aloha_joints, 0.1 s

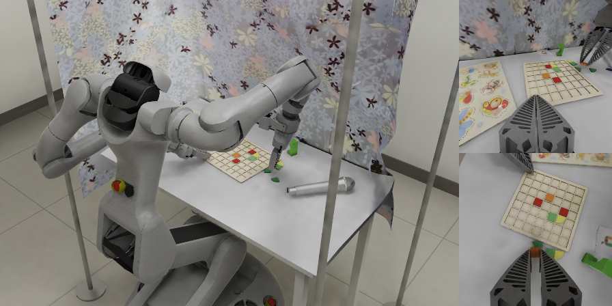R joints 38 -16 -141 -77 60 -13 47, 536 -59 39, -5 20 -98, 97 24 0, 22. L joints 106 27 -7 -142 -26 52 -1, 451 194 19, 75 -25 -61, -32 -95 0, 0. Camera -855 -990 1234, 64 52 -56, 63 -77 0
[1.846, 0.469, -0.119, -2.486, -0.452, 0.906, -0.016, 0.00, 0.668, -0.282, -2.462, -1.352, 1.048, -0.229, 0.818, 0.18]

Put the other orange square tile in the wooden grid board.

[1.846, 0.469, -0.119, -2.486, -0.452, 0.906, -0.016, 0.00, 0.642, -0.197, -2.410, -1.295, 1.131, -0.348, 0.801, 0.16]
